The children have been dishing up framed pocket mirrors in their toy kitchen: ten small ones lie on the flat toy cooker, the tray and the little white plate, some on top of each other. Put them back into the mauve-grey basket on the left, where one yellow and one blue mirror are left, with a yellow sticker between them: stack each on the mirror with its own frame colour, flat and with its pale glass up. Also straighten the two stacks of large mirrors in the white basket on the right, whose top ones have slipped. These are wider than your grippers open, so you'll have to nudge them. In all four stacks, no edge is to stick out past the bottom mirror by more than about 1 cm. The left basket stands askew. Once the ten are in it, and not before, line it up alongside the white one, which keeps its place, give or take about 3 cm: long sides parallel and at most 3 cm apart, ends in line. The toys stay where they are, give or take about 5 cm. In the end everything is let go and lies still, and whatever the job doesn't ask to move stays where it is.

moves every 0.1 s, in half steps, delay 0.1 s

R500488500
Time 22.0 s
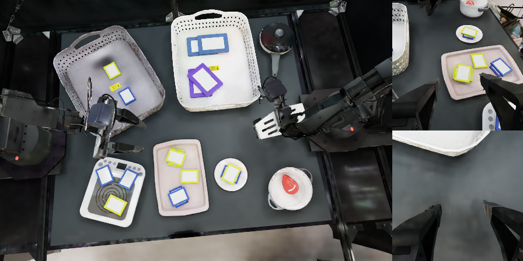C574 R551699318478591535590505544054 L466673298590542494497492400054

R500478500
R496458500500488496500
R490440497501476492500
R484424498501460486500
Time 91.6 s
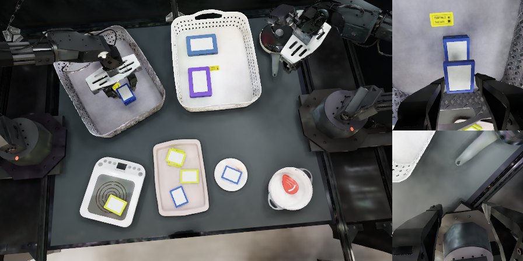C574 R569674351500600498571501570052 L445691338498600499585502553040

hold
L495514510
L490526517
L488542521
L490550519
L495538512498500500500
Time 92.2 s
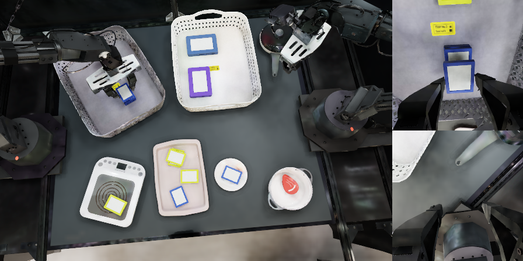C574 R569674351500600498571501570052 L443697340498600498584503554040

L498524504
L500510500
L500504498
hold
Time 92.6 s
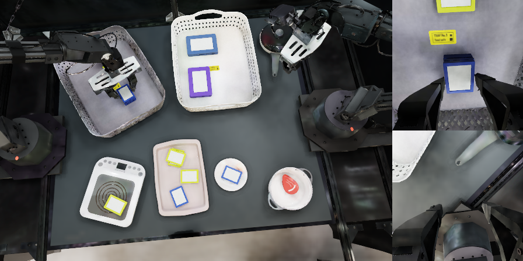C574 R569674351500600498571501570052 L442701341498600497584503555040

hold
L500502498500502500514
L500502498500502500513
L500500498500502500509
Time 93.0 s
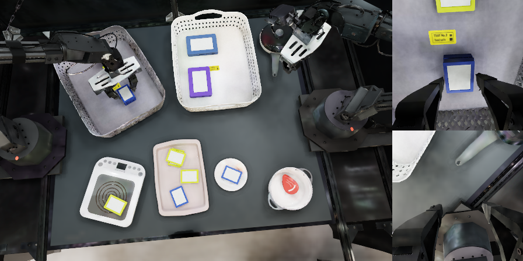C574 R569674351500600498571501570052 L442701341498600497584503554047

hold
hold
hold
L502490500
L504482502
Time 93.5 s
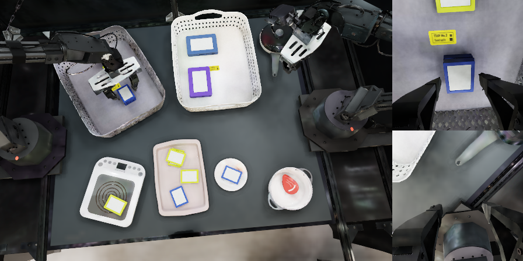C574 R569674351500600498571501570052 L442701341497600497584504554052

L508462499
L513442495
L527422470503504494500
L541412446503506494500
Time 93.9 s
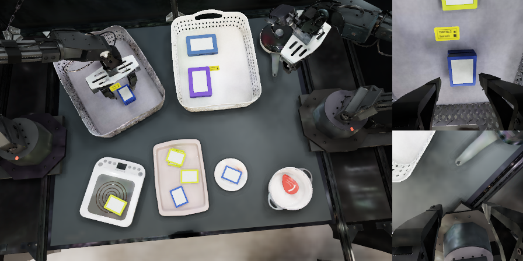C574 R569674351500600498571501570052 L442696340496600496584506553052

L559416413502508496500
L571426392502508496500
L578450377503508494500
L581472371503508494500
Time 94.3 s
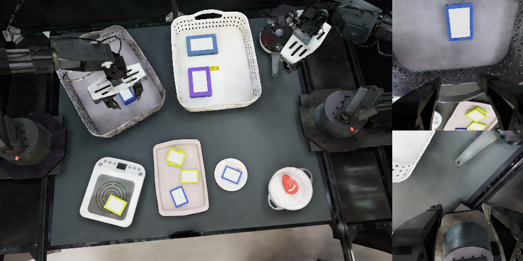C574 R569674351500600498571501570052 L451685324496600497586505550052

L581494371502506496500
L581510369502508498500
L579522369500508498500
L579528371500508496500
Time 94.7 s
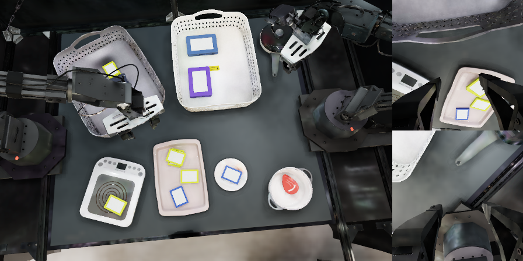C574 R569674351500600498571501570052 L463685302496600498588504547052

L581530371500506496500
L579532369500506496500
L577532373500508496500
L574530377500508496500
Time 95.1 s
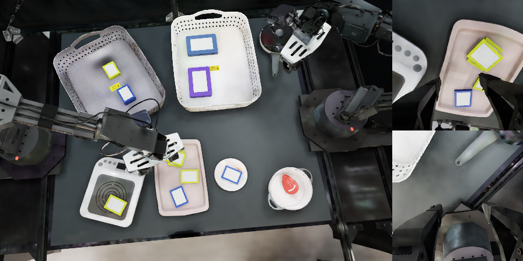C574 R569674351500600498571501570052 L476692280496600499590504543052

L562528400500506496500
L552522417500504496500
L537514445
L526508464498502496500
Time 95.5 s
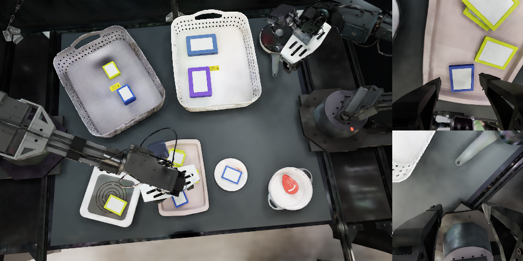C574 R569674351500600498571501570052 L485700264496600500592503539052

L518496480
L513488489
L511486491
L511484491
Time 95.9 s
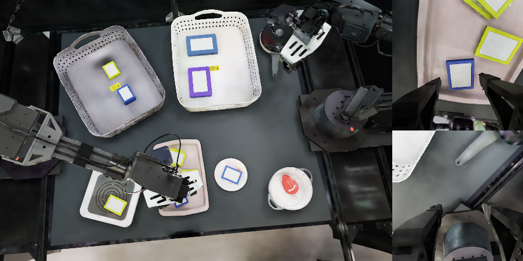C574 R569674351500600498571501570052 L486702261496600500592503539052

L509486491
L509486491
L507488495
L504490496
L502492498
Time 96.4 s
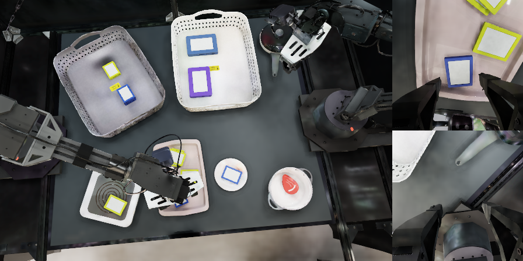C574 R569674351500600498571501570052 L487701261497600500592502538052

L502492498
L502492498
L502492500
L502492500
L502494500
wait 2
